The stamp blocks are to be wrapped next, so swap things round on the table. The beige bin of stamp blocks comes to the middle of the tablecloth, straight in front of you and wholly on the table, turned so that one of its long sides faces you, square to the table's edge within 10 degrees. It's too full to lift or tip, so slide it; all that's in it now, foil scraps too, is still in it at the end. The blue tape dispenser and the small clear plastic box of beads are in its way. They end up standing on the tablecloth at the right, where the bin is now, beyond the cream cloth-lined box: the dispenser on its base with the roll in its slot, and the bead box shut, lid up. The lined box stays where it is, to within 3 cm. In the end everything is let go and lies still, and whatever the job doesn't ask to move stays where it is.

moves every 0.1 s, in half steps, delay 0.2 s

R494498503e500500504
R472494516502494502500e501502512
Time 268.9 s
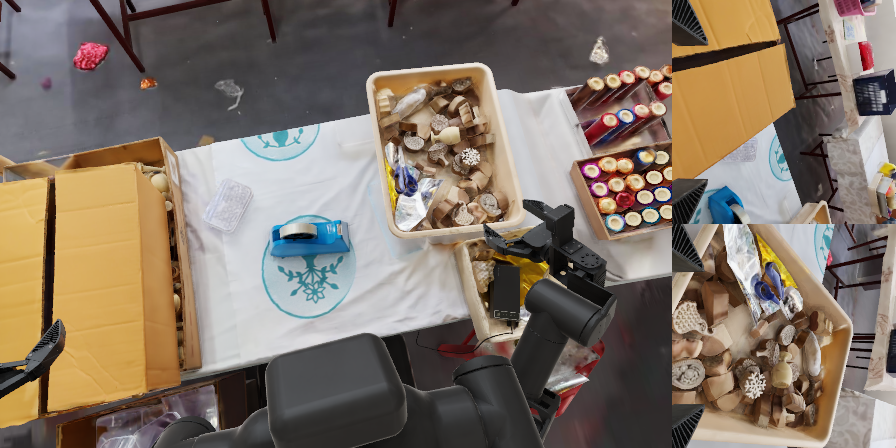C575 R595735324459560569586499551108e583725210 L382668264516558580598503478108e393668151

R443486535506486505500e504502526
R415478549507480507500e504504541
R390470556507476507500e505502553
R366464558507470509500e506502563
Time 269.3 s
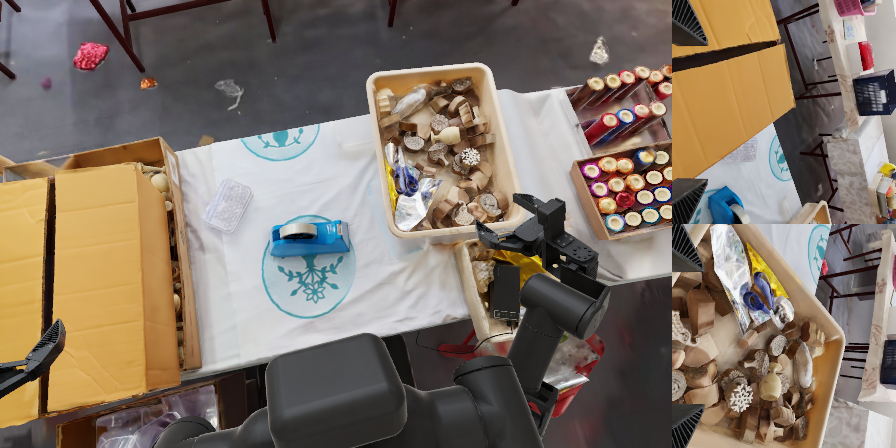C575 R585733329452557567581500558108e584725215 L382668264516558580598503478108e393668151

R346458554507464507500e505498573
R335456547508462505500e505494577
R324456534508460503500e505490581
R324462518506458499500e505484583
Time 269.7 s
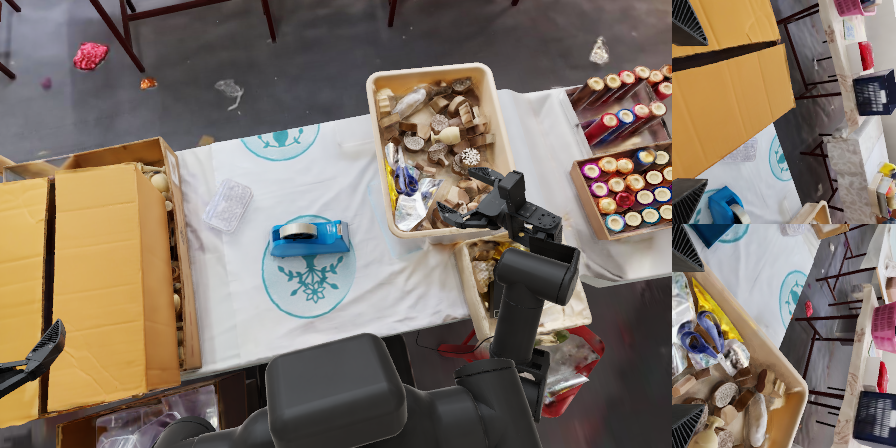C575 R555725340435551556565500576108e585725228 L382668264516558580598503478108e393668151

R325468500502456496500e506478585
R335478483501458492500e506472585
R348490470501460486500e507468579
R365506458500460482500e507464575
